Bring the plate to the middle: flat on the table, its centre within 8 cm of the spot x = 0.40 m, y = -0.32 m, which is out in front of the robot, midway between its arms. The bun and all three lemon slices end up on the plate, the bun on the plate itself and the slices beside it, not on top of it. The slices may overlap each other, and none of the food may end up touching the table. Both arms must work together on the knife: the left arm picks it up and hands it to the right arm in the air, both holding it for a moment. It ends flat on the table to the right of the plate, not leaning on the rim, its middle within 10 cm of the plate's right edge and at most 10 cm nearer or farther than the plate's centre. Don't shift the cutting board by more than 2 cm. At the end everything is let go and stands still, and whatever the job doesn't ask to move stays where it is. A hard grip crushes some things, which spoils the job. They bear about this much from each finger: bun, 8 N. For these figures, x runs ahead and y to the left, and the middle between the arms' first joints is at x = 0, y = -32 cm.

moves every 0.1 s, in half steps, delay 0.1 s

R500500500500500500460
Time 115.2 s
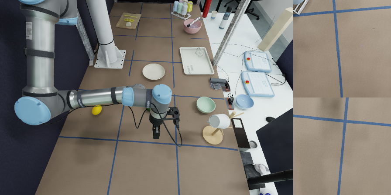C554 R513691334493600493503493400088 L529693730491600502486501401088

R500500500500502500460
R500500500500502500460
hold
R500500500500500500460
R500500500500500500471
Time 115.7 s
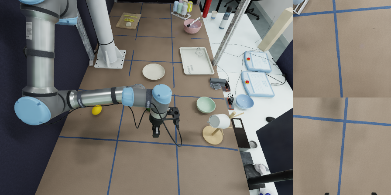C554 R513691334493600493502493400058 L529693730491600502486501401088

R500500500500500500486
R500500500500500500488
R500500500500500500491
hold
hold
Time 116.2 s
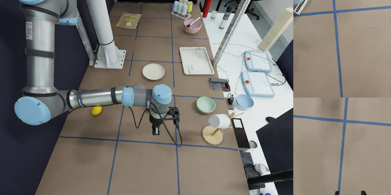C554 R513691334493600493502493400036 L529693730491600502486501401088

hold
R521510522504494500500
R570538581514482500500
R635580680528462503500
R626574671527464503500
R658610774541448507500
R618586722533458506500
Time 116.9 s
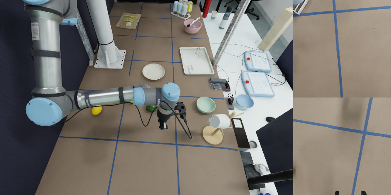C554 R527700352493600502515503401036 L529693730491600502486501401088

R584566674527468505500
R589592768539454510500
R565572716531464509500
R566606847548446517500
R544584783540456514500
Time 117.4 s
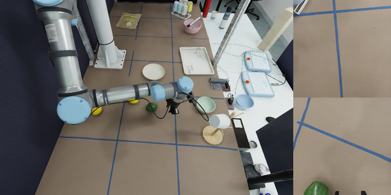C554 R540711383487598516534519408036 L529693730491600502486501401088

R527562718529466511500
R502574796540456518500
R494556732532466514500
R466568818545456523500
R466550749534466518500
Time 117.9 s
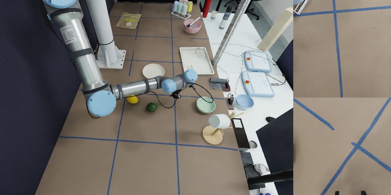C554 R544724428473591532551541424036 L529693730491600502486501401088

R445548776539462522500
R453532703528472517500
R454526676524476515500
R465516617515484510500
R478510575511490505500
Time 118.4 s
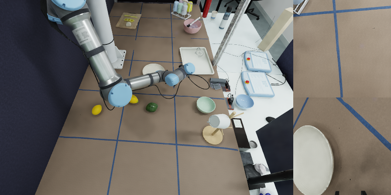C554 R537730461459582540557557441036 L529693730491600502486501401088

R487504542506494503500
R495502523
R497500512
R499500506
R498498504
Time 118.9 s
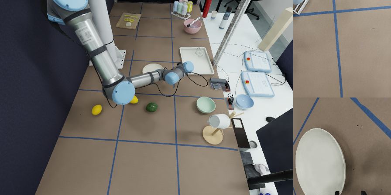C554 R535731466457580541557560444036 L529693730491600502486501401088

hold
hold
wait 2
R501504510500500500492
R502510520500500500492
R503516530500500500492
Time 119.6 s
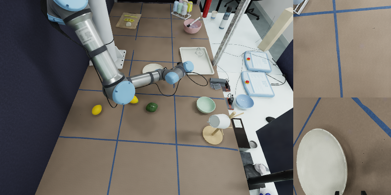C554 R535730467457580542558560444036 L529693730491600502486501401088

R506520538
R507522542498500500495
R507522543
R504520538
R498526532
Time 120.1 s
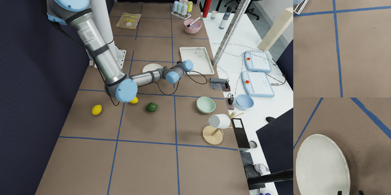C554 R536733473457580541558560444028 L529693730491600502486501401088

R493530527
R489534523
R486532518
R487528514
R491522509
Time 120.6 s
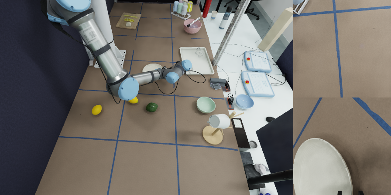C554 R535737477457580541558560444028 L529693730491600502486501401088

R495516507500500500472
R496512504500500500472
R498508502500500500472
R498506500
R500504500500500498479
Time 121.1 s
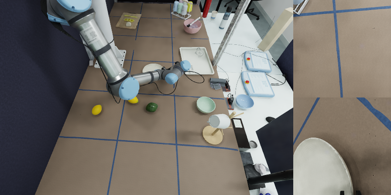C554 R534739478457580541558560444005 L529693730491600502486501401088

R500502500500500498495
hold
hold
R500488498
R500476498
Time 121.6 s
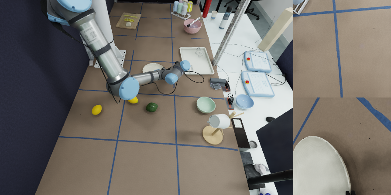C554 R534739478457581541558559444005 L529693730491600502486501401088

R500466498
R500458500
R498452504
R497450508
R497450510
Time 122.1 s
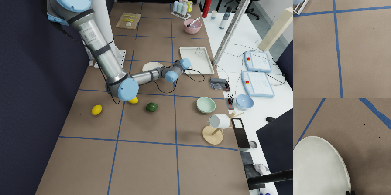C554 R533734478457581541558559444005 L529693730491600502486501401088

R499462508
R501474506
R500484502
R500490500
R502494500
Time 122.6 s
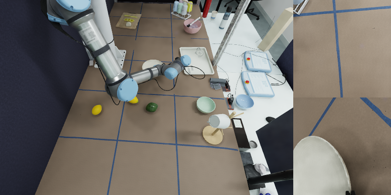C554 R533730480457581541558559444005 L529693730491600502486501401088

R502496498
hold
hold
hold
R498502504
